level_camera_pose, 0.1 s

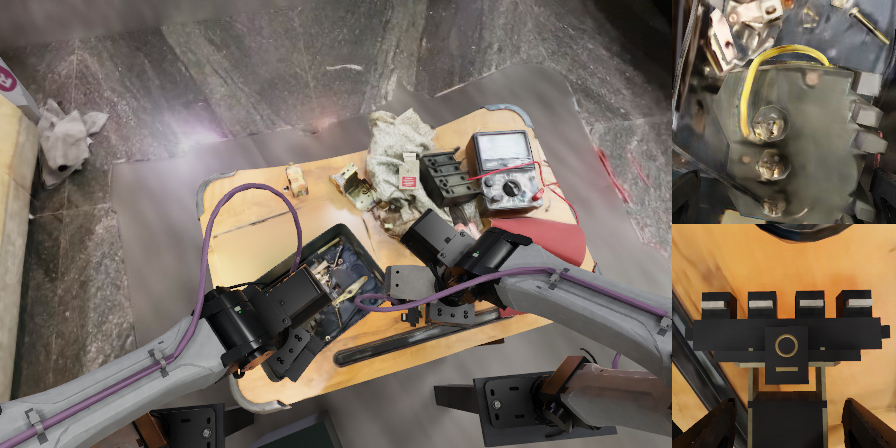R 168 760 134, -4 100 1, 8 -1 100, 53. L -86 735 77, 8 99 11, 78 1 -62, 89. Camera 798, 0 95 33, 100 0 0
R542690283496600501508499600053 L478684269508599511578501438089

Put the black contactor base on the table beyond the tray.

R542683283497600501508500600054 L480687271510599513578500438090
